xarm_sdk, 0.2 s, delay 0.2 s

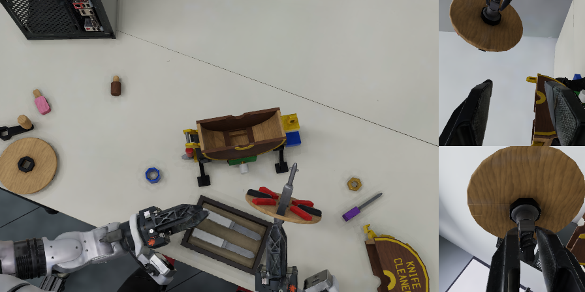R 234 -78 203, 83 36 43, 48 -4 -88, 12. L 223 45 154, 61 -76 20, 11 -17 -98, 46. Camera 105 -38 942, 28 11 -95, 37 -93 0
right.set_servo_cartesian([233.6, -78.1, 203.4, -63.6, -11.8, -72.3])
right.set_gripper_position(127)
left.set_servo_cartesian([222.6, 45.1, 153.5, -78.4, -1.2, -141.4])
left.set_gripper_position(476)

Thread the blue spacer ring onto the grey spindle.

right.set_servo_cartesian([233.5, -78.1, 203.4, -63.6, -11.9, -72.3])
right.set_gripper_position(0)
left.set_servo_cartesian([228.4, 91.5, 133.5, -93.5, -23.4, -132.6])
left.set_gripper_position(504)
